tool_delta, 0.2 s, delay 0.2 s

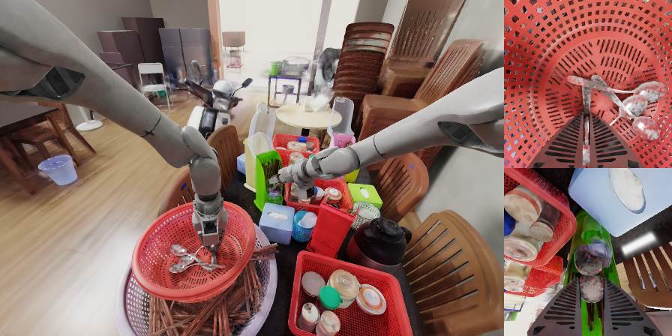R 106 557 690, -37 68 63, -86 0 -50, 41. L -126 615 396, -4 100 -1, -98 -4 -21, 8. Base. Camera 746, 0 58 81, 100 -1 0

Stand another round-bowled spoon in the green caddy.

R500500501500501500515 L494500487500480498492 B500500500
